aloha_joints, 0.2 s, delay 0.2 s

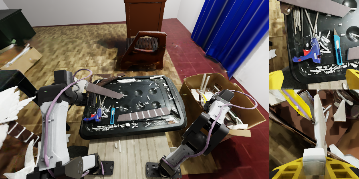R joints -45 108 87 -38 1 -11, 331 -536 73, 35 -38 -86, -60 -80 11, 20. L joints 14 77 98 -83 7 11, 276 243 253, 49 0 -87, 2 -100 1, 79. Camera -58 -45 754, 64 3 -77, 3 -100 -2
[0.238, 1.340, 1.715, -1.447, 0.115, 0.192, 0.84, -0.791, 1.886, 1.519, -0.662, 0.015, -0.185, 0.21]

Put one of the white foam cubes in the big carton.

[0.238, 1.340, 1.715, -1.447, 0.115, 0.192, 0.84, -0.897, 2.223, 1.847, -0.454, -0.004, -0.054, 0.17]
